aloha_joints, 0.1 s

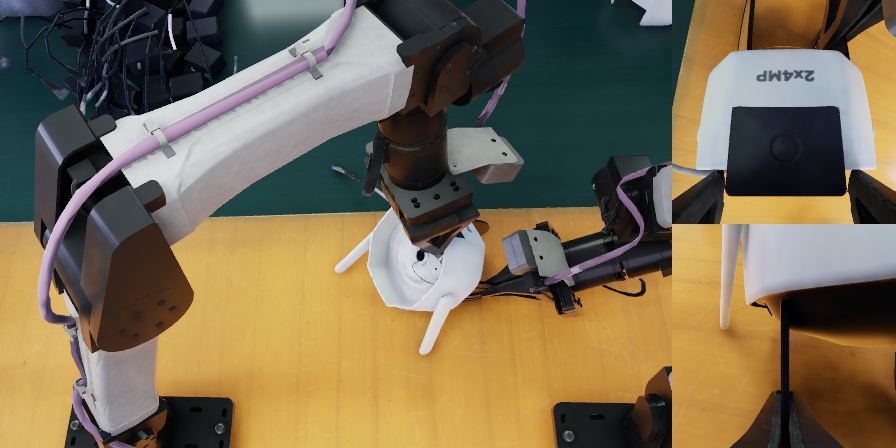R joints 2 103 30 -33 -63 -108, 163 -125 40, -15 89 -43, 99 17 1, 3. L joints -51 118 108 -84 13 15, 207 -41 153, -22 -8 -97, -89 -40 24, 64. Camera -12 -15 690, 37 11 -92, 2 -99 -11
[-0.895, 2.066, 1.884, -1.466, 0.230, 0.262, 0.71, 0.031, 1.794, 0.523, -0.573, -1.103, -1.879, 0.03]

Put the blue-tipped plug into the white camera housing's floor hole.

[-0.881, 2.054, 1.920, -1.526, 0.231, 0.274, 0.71, 0.031, 1.794, 0.523, -0.572, -1.103, -1.876, 0.00]
